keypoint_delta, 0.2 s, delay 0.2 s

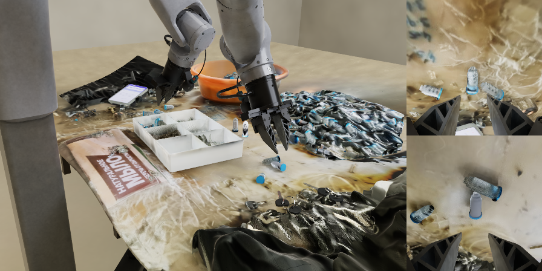R 168 342 786, 32 87 -39, 78 -1 63, 27. L -125 345 1142, -38 87 32, -65 -1 -76, 28. Camera 396, 0 37 93, 100 0 0

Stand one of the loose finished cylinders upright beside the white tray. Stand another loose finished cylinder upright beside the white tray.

R499521502496500497503500503 L500521501498499499505499505
